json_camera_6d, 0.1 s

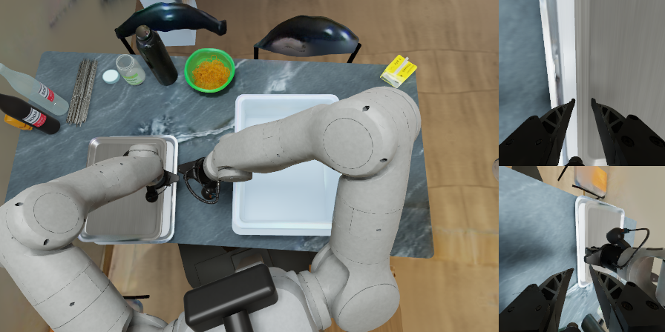R -175 36 815, -55 20 81, -83 -13 -54, 34. L -312 64 955, -12 24 96, -99 -1 -13, 33. Camera 970, -2 -24 -97
{"right": {"position": [-0.175, 0.036, 0.815], "rotation": [0.002, 0.971, -0.240, -0.832, -0.131, -0.539], "gripper": 0.034}, "left": {"position": [-0.312, 0.064, 0.955], "rotation": [0.019, 0.970, -0.243, -0.992, -0.012, -0.126], "gripper": 0.033}}

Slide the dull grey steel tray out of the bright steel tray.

{"right": {"position": [-0.175, 0.036, 0.816], "rotation": [0.003, 0.971, -0.241, -0.832, -0.131, -0.539], "gripper": 0.034}, "left": {"position": [-0.314, 0.067, 0.965], "rotation": [0.012, 0.970, -0.243, -0.992, -0.019, -0.124], "gripper": 0.028}}
